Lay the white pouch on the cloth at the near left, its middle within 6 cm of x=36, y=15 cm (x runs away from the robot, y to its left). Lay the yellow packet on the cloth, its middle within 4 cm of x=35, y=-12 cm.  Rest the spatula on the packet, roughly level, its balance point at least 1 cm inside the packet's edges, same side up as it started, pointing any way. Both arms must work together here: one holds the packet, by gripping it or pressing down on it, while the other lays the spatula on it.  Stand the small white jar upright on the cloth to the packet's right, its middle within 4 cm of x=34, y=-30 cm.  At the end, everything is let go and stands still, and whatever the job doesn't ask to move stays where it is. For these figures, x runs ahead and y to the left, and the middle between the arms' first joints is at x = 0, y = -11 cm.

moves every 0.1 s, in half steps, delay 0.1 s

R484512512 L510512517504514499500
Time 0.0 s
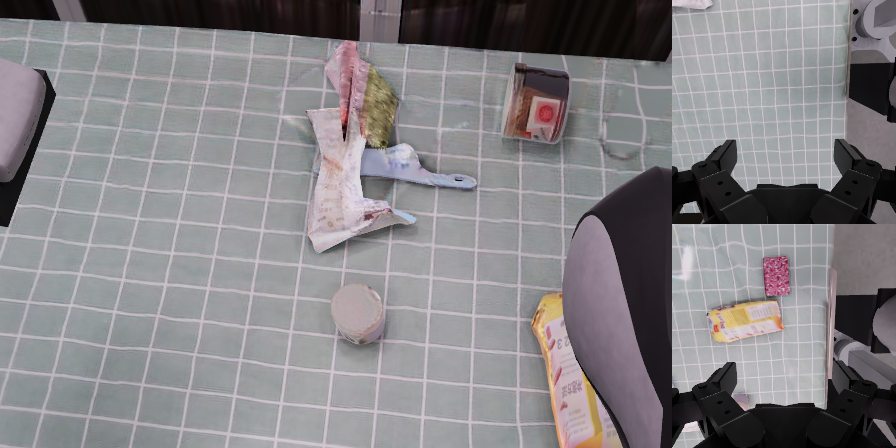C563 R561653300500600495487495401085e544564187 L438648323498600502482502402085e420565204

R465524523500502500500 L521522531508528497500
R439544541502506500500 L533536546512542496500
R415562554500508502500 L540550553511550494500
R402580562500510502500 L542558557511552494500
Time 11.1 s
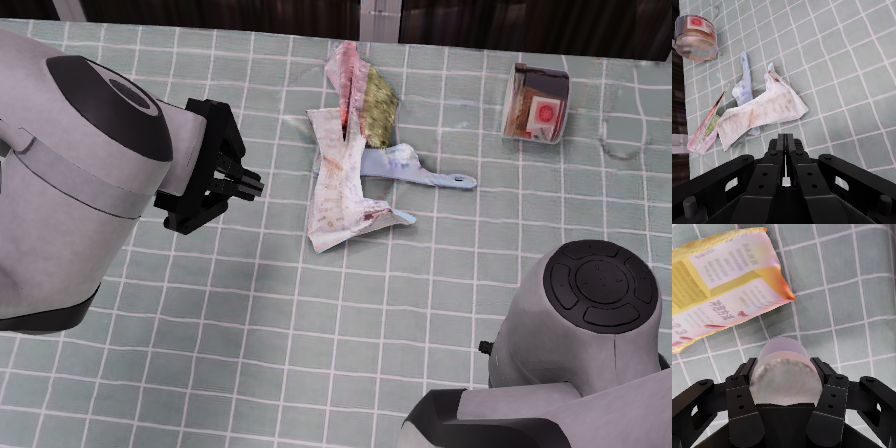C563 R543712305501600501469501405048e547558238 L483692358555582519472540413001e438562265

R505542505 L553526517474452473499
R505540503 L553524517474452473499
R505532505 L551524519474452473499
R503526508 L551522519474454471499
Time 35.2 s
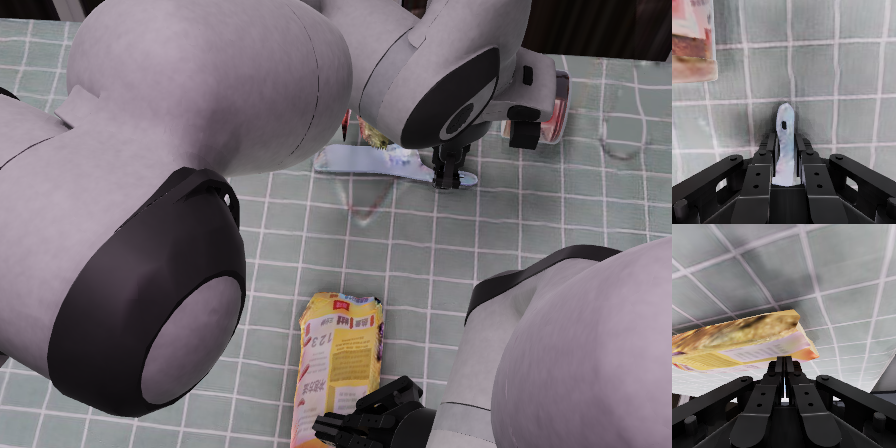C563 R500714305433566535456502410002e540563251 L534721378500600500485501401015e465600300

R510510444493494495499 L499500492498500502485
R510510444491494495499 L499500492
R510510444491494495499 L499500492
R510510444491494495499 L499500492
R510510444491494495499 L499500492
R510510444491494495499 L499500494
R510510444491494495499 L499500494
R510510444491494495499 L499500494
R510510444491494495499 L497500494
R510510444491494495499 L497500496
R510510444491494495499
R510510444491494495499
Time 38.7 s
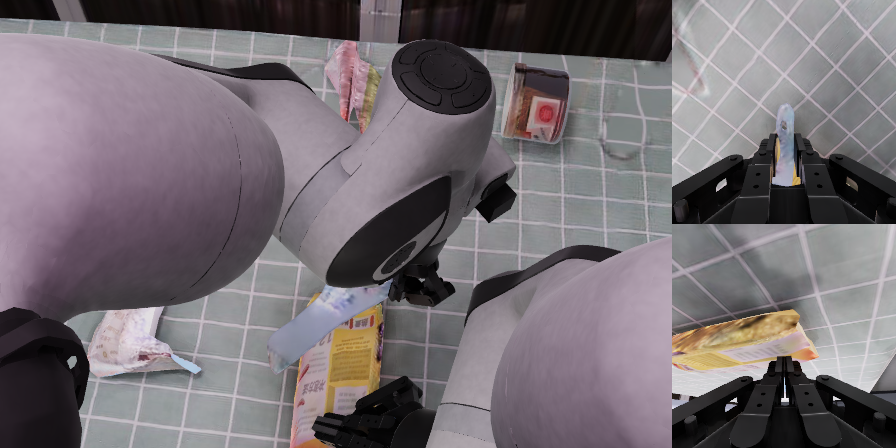C563 R499714305433566535456502410002e540563251 L517707339496600499558501418015e456571274

R511510446491496495499 L506486499501494494490
R511510446491496495499 L502488498
R511510446491496495499 L502492498
R511510446491496495499
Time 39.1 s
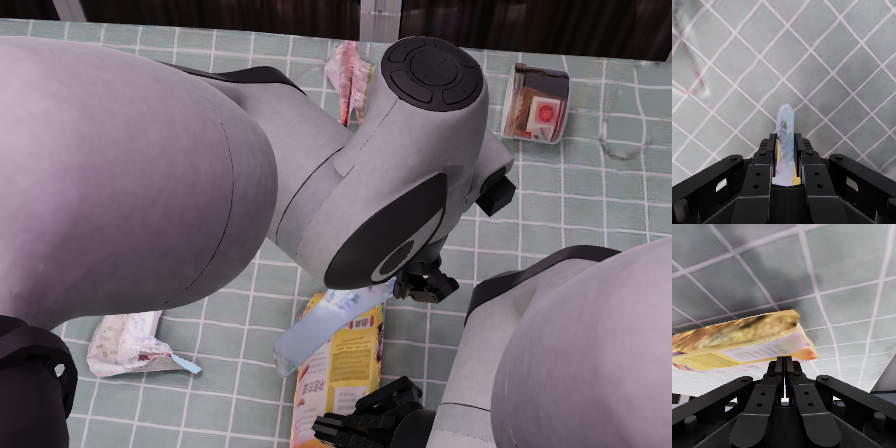C563 R499714305433566535456502410002e540563251 L518706339499600500560500420015e455570273

R511510446491496495499
R511510446491496495499 L500504500
R511510446491496495499 L500504502
R511510446491496495499 L500504502
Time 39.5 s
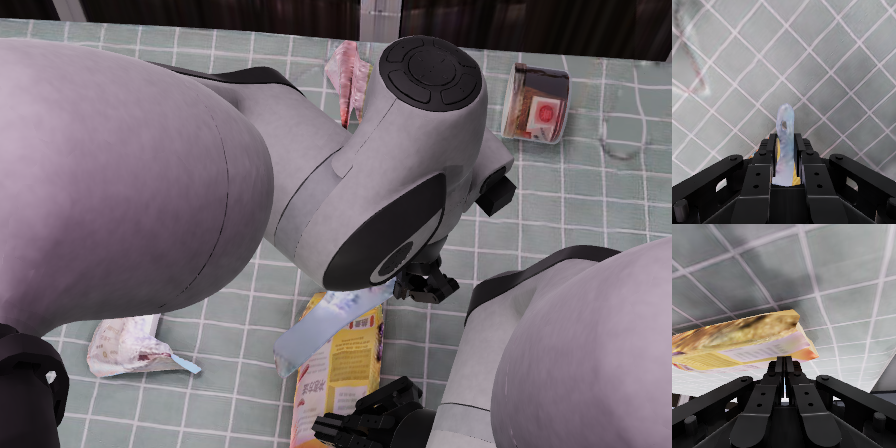C563 R499714305433566535456502410002e540563251 L517705339499600500560500420015e455569272

R511510446491496495499 L502504502
R511510446491496495499 L502504502
R511510446491496495499 L502504502
R511510446491496495499 L502504502
R511510446491496495499 L502504502
R511510446491496495499 L502504502
R511510446491496495499 L502504502
R511510446491496495499 L502504502
R511510446491496495499 L502504502
R511510446491496495499 L503502504
R511510446493496495499 L503502504
R511510446493496495499 L503500504
R511510446493496495499 L503498504
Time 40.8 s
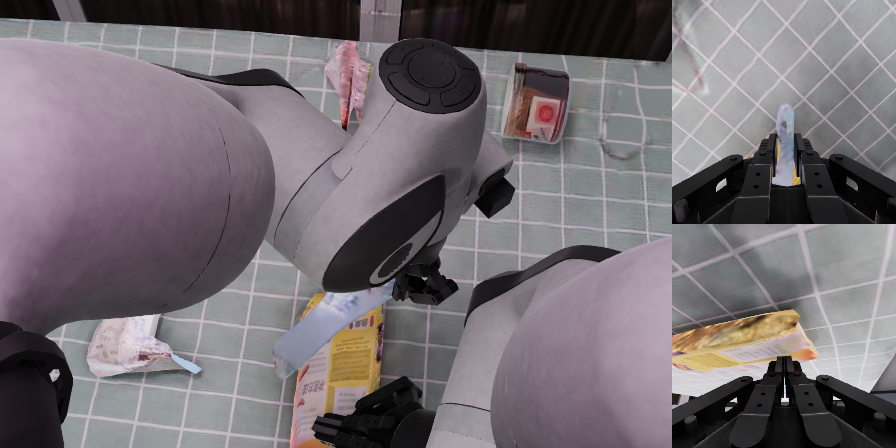C563 R499714305433566535456502410002e540563251 L517706338499600499560500420015e455570272

R511510446493496495499 L503498504
R511510446493496495499
R511510446493496495499
R511510446493496495499
R511510446493496495499
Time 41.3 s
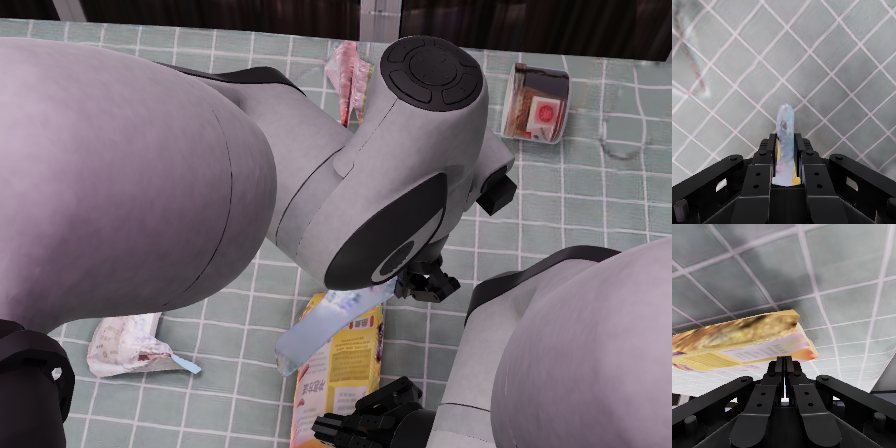C563 R499714305433566535456502410002e540563251 L518706339500600500560500420015e455570273

R511510446493494495499
R511510446493494495499 L503514495
R511510446493494495499 L509526491
R511510446493496495499 L513534490
R511510446491496495499 L515536490
R511510446491496495499 L515532492
R511510446491496495499 L511524494
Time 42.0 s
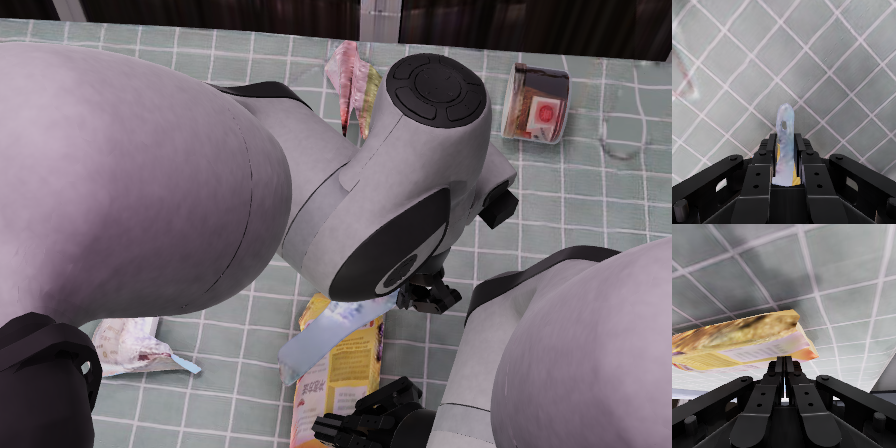C563 R499714305433566535456502410002e540563251 L519710337499600499559500420015e457571274

R511510446491496495499 L507518495
R511510446491496495499 L503514494
R511510446491496495499 L499514494
R511510446491496495499 L497514492
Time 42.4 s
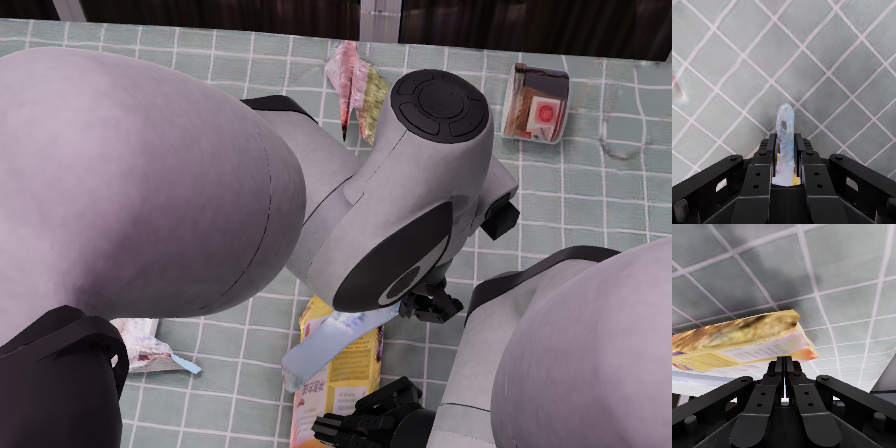C563 R499714305433566535456502410002e540563251 L519713337499600499559500419015e459573275

R511510446491496495499 L497510492
R511510446491496495499 L497506492
R511510446491496495499 L497502492
R511510446493496495499 L497500492
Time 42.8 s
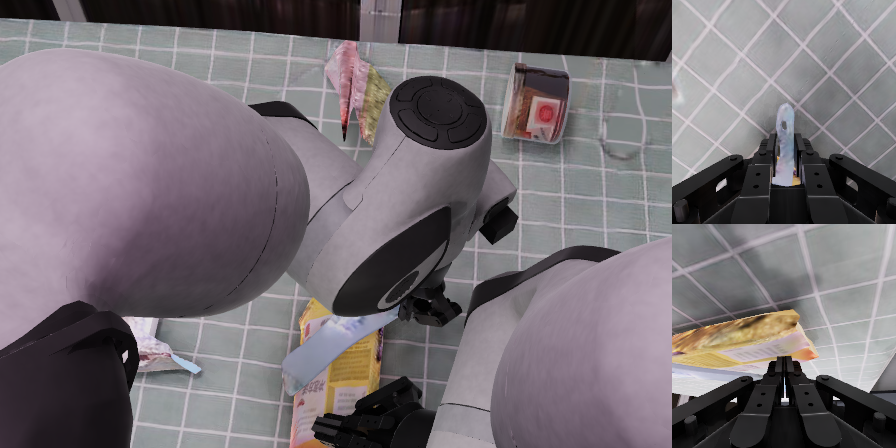C563 R499714305433566535456502410002e540563251 L519715337499600499559499419015e459574276

R511510446493496495499 L497498492
R511510446493496495499 L497498494
R511510446493496495499 L497496496502500500521
R511510446493496495499 L497494496502500500521
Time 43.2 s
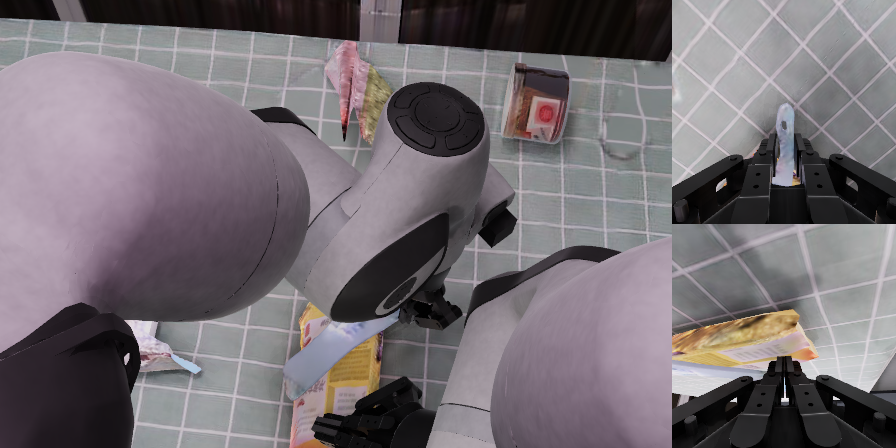C563 R499714305433566535456502410002e540563251 L519715336500600499560500420015e459574276

R511510446493496495499 L496494499502500500521
R513510446493496495499 L496494499500502500511
R513510448493496493499 L494494501
R513510448493496493499 L494494503
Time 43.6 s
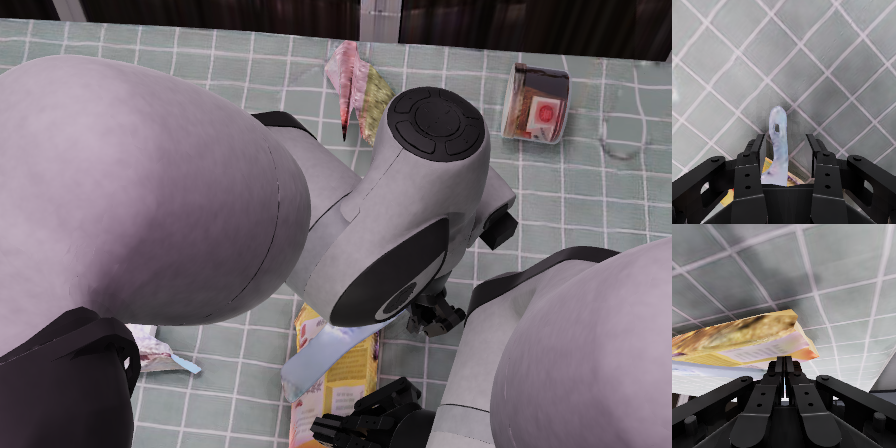C563 R499714305433565535456502410002e540563251 L520715335500600500560500420035e459574276

R513510448493496493499 L494496503
R513510448493496493499 L494498503
R513510448493496493499 L494500503
R513510448493496493499 L496502503
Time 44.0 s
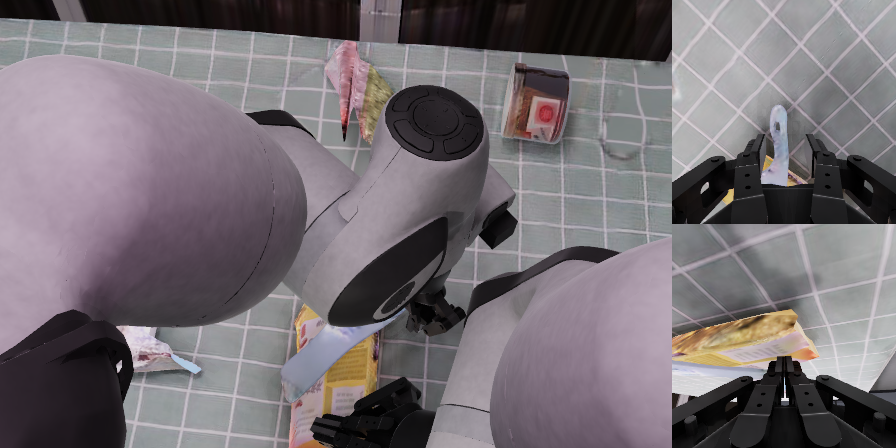C563 R499714305433565535456502410002e540563251 L519715336500600500560500420035e459573275

R513510448493496493499
R513510448493496493499
R513510448493496493499
R513510448493496493499
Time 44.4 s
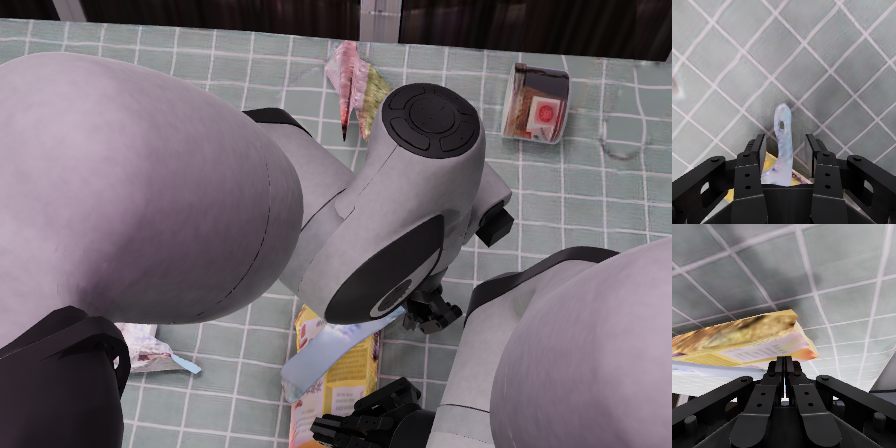C563 R499714305433565535456502410002e540563251 L519715336500600500560500420035e459573275

R513510448493496493499
R513510448493496493499
R513510448493496493499
R515510447493496493499
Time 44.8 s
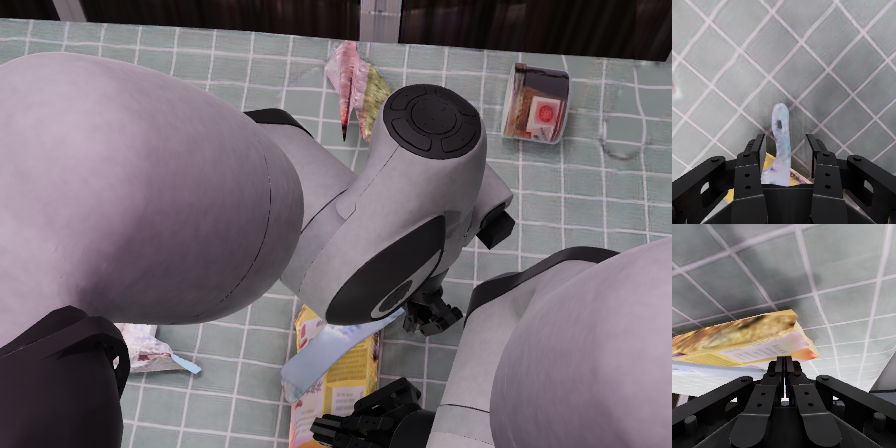C563 R499714305433565535456502410002e540563251 L519715336500600499560500420035e458573275

R515510447493496493499
R515510447493496493499 L502474502
R515510447493496493499 L502450502
R511506462491494491499 L494424503500498500540
R507500477490494487499 L486406504502496500540
R508488485488492484499 L449412509502480500540
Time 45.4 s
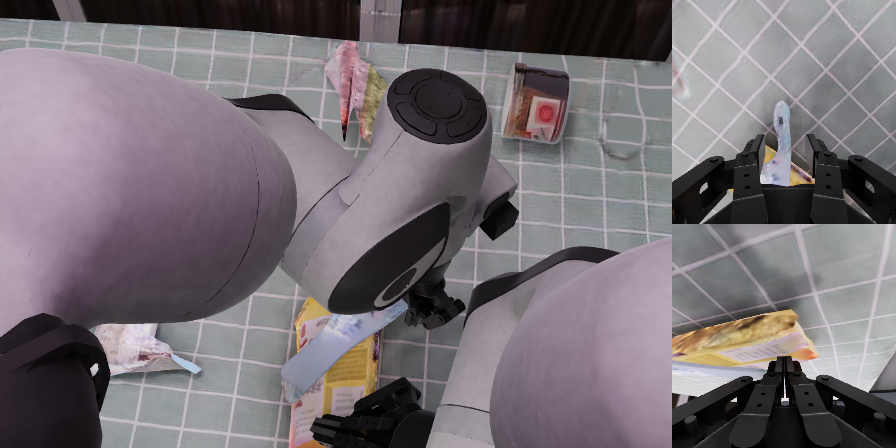C563 R499714305433566535456502410002e540563251 L519709336499600499560500420044e456571273

R507476493487490480499 L415428514502464500534
R521444493484488474499 L385450514500450498521
R535410491484488472499 L373468514500442498509
R562376495487490467499 L372482512500440498500
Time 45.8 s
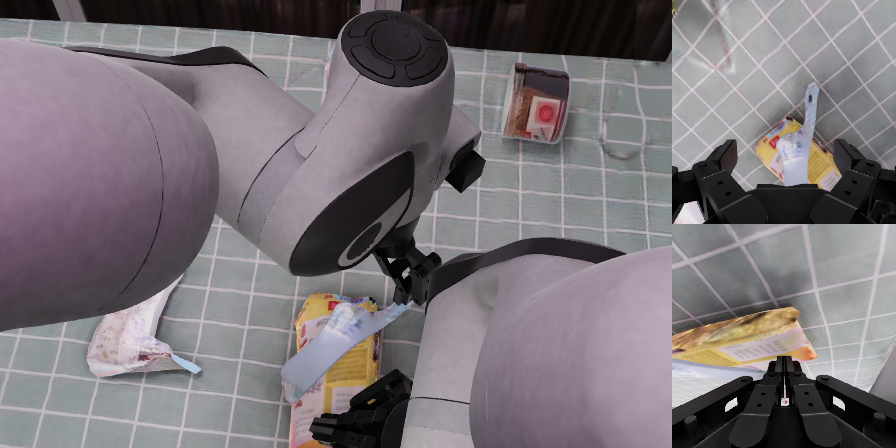C563 R499713305437573526461500408002e540562247 L508699340498600500570501429084e449566268

R583348500491492467499 L380488509499438496500
R594344497495494466499 L383496512499438496500
R601352488498496468499e565496259 L381502519501438494500
R603374484498498470499e543508286 L377512527501438494500
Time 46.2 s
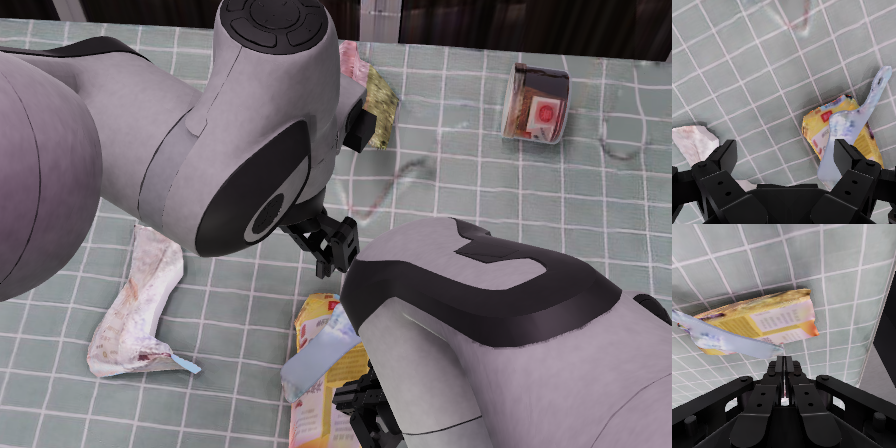C563 R506697308447584515470498405002e545557228 L488697344497600499587502450085e442563265

R596394480496500474499e521518315 L372518534503438494500
R578422477499502480499 L379522533503440494500
R557448478500504484499 L390524534503444494500
R539474476500504488499 L415524528503450494500
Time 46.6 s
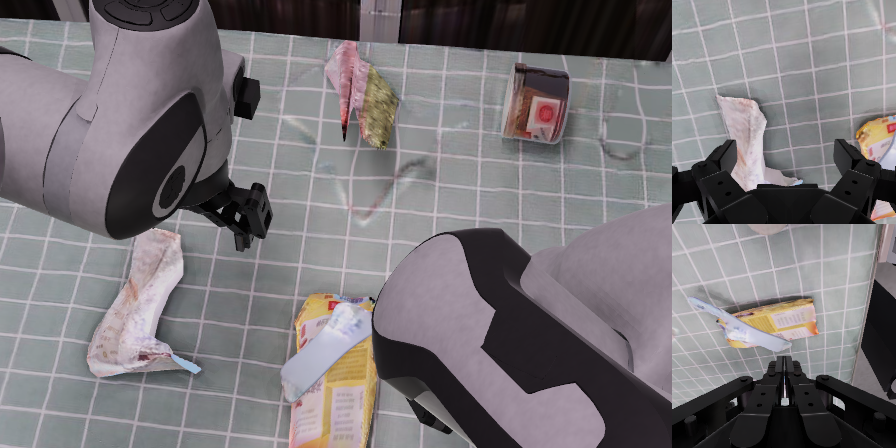C563 R516682309455589512472499404002e549558209 L467700350497600499597502475085e437562266

R527488476499504490499 L433524526503456495500
R523496477499504492499 L458522520503466495500
R523496479499506492499 L476522517503474495500
R523496479501506492499 L494520513503480495500
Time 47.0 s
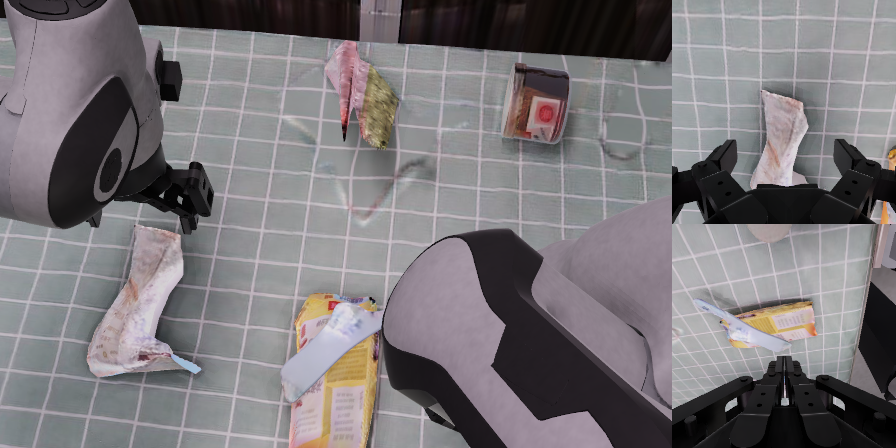C563 R517681309456589511473499404002e549558206 L454701353498600498600502492085e435562267

R524494481501506492499 L503516510504484497500
R520492483501506494499 L507514507504488497500
R515486490503504495499 L509512507504490497500
R508484497506502497499 L509512507504490497500
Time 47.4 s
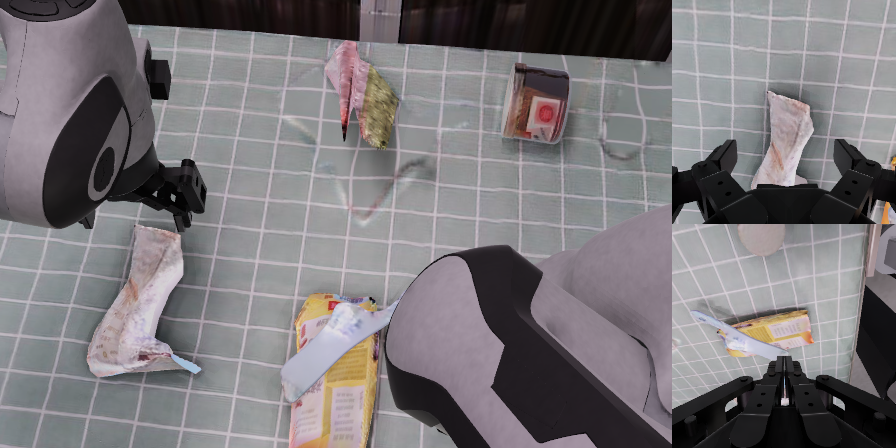C563 R520682306459591510471498404002e549559204 L453702353498600499600501496085e435563268

R502486500 L509512507504490497500
R498492502 L509512505502492498500
L506510501
R499502504 L504506501
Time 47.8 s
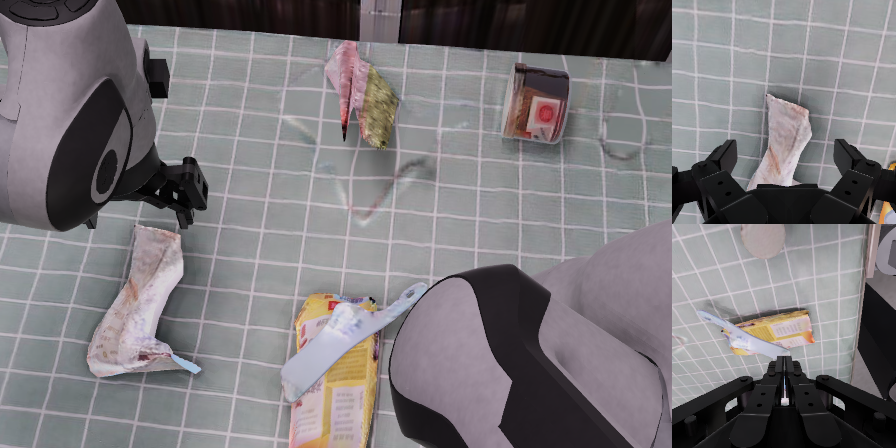C563 R520680306460591513471501404002e549560199 L454703354499600500600501499085e435563269

R499504504
R499504504
R499504504 L500496502
R499504504 L500496502
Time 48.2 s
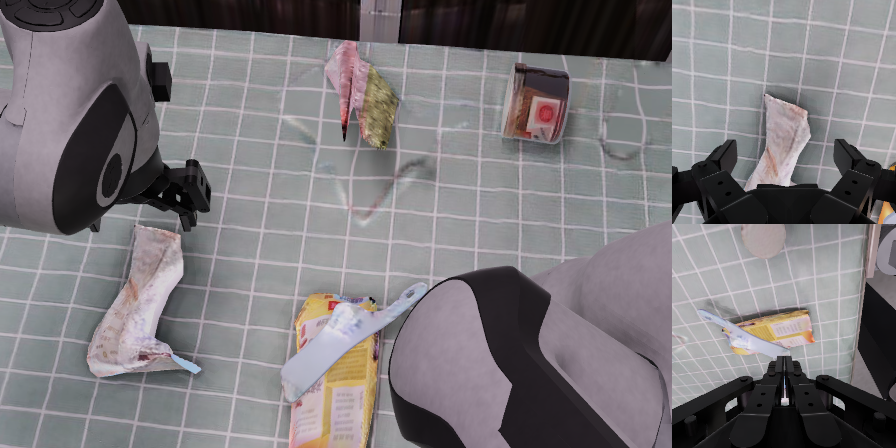C563 R520679306460591513471501404002e549560199 L454704354499600500600501500085e436563270

R499504504 L500496502
R499504504 L500496502
R499504504 L500496502
R499504504
R499504504
R499504504
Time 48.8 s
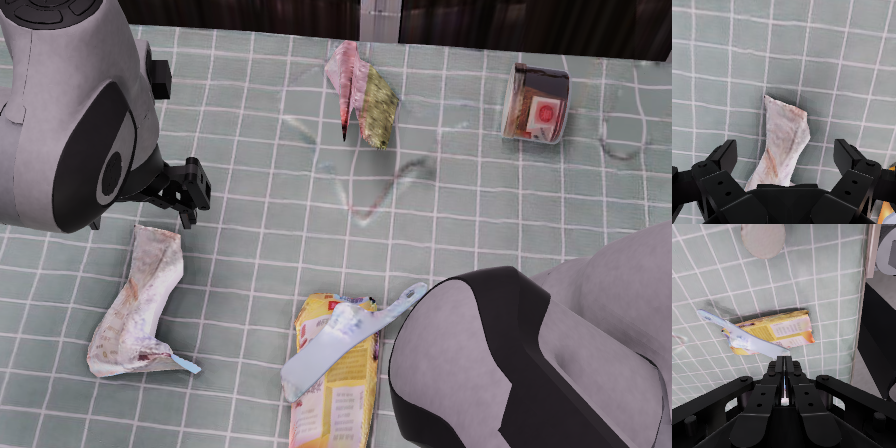C563 R520680306460591513471501404002e549560199 L454704355500600500600500500085e436563270

R499502504
R499500506
R499498506
R501498504
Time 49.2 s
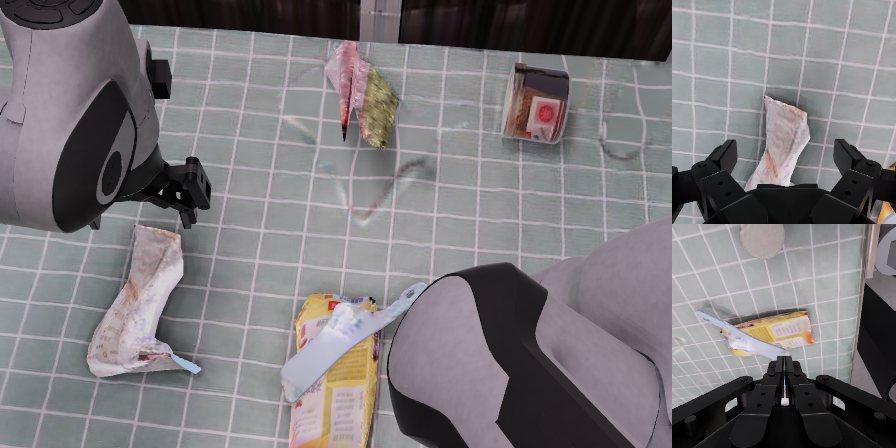C563 R520680306460591512471500404002e549560200 L454704355500600500600500500085e436563270

hold
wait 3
L499520504500498500500
L498542512500496500500
L496558515500494500500
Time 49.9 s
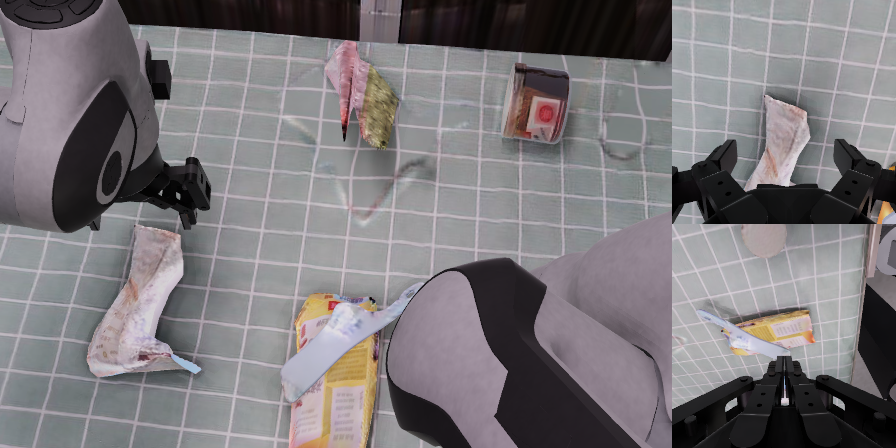C563 R520680306460591512471500404002e549559201 L454704354500600500600500501085e436564270

L497570519
L497576519
L499572518
L500556516
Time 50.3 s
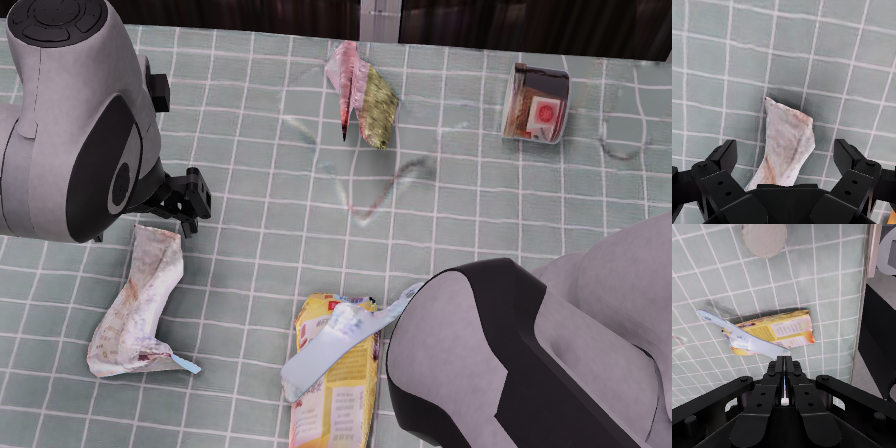C563 R520680306460591512471500404002e549559201 L453711355500600499600500504085e439566275

L502546514
L502538514
L500532512
L499532510
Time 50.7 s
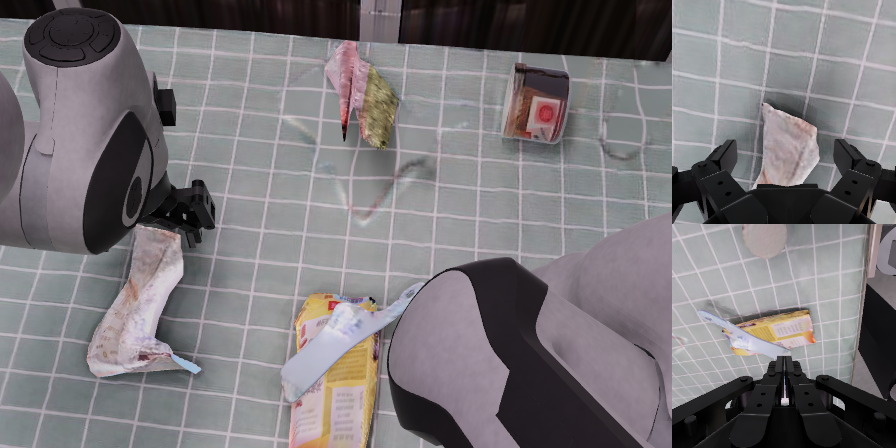C563 R520680306460591512471500404002e549559201 L454716355499600498600501504085e441569279

L497532506
L497528506
L499528504
L498528502
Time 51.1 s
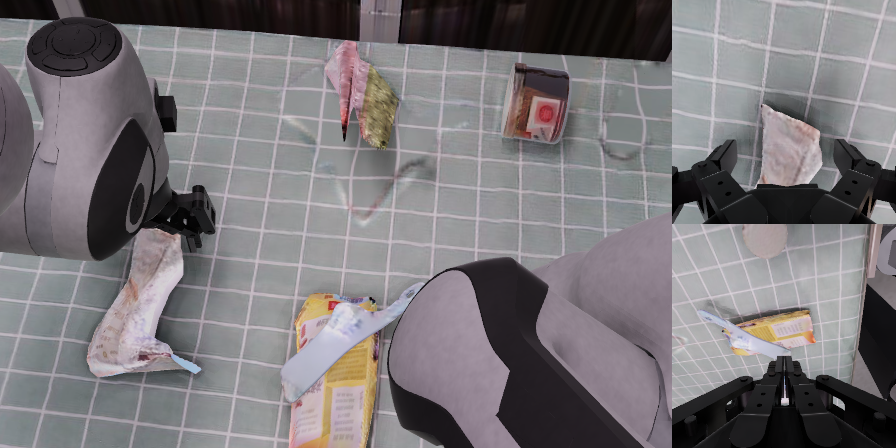C563 R520680307460591512471500404002e549559201 L453719355499600498600501504085e442570281

L498524502
L498522502
L499518504
L499514504
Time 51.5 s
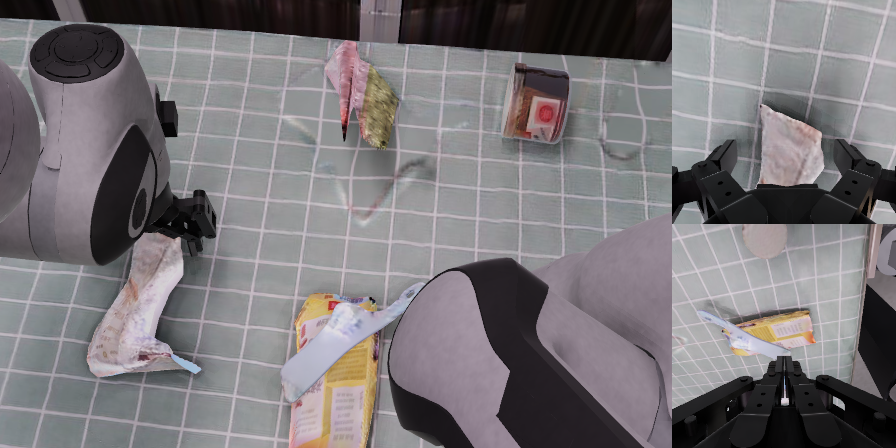C563 R520680306460591512471500404002e549559201 L453720354499600498600501504085e442571282

L499514504
L499514504
L496514503
L496510501502500500460
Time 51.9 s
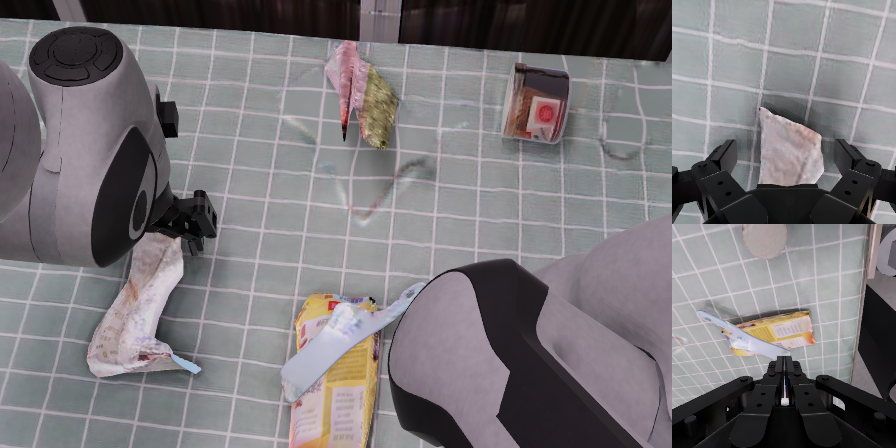C563 R520680306460591512471500404002e549559201 L453721355499600499600501503085e442571282

L498506498500500500460
L500500498500500500460
L502496500500500500475
L502496500500500500487
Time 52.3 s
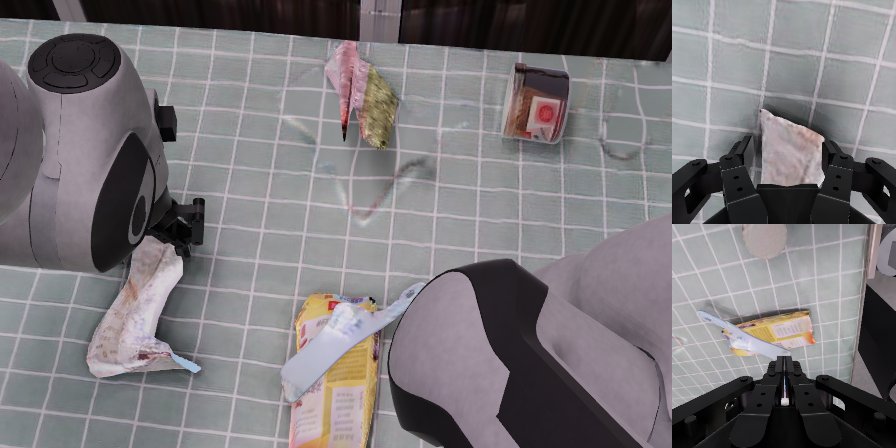C563 R520680306460591512471500404002e549559201 L453723355499600500600501503056e442572283

L502496500500500500487
L502496500500500500487
L502496500
L502496500
L502496500
L502496500
L502496500
L502496500
L502496500
L502496500
L502496500
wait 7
L488482490
L479462483
L461454469
